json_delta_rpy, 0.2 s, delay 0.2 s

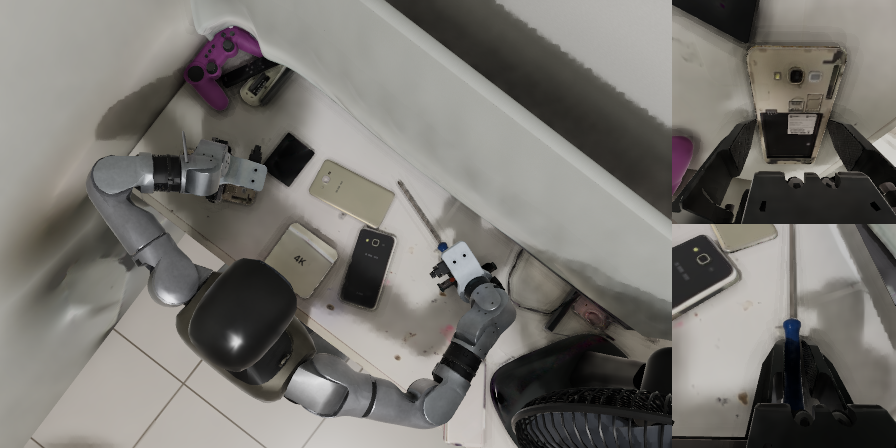R 312 -195 12, 27 60 -76, 94 -33 8, 17. L 174 233 12, -3 5 -100, -91 -42 0, 78. Camera 113 -88 1372, 9 7 -99, 60 -80 0

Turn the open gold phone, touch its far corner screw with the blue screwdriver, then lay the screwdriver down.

{"right": {"position": {"x": 0.0, "y": -0.4, "z": 5.8}, "rotation": {"roll": -0.2, "pitch": -0.3, "yaw": 0.1}, "grip": 0.00}, "left": {"position": {"x": 0.0, "y": 0.2, "z": 2.6}, "rotation": {"roll": 0.1, "pitch": -0.1, "yaw": 0.0}, "grip": 0.80}}
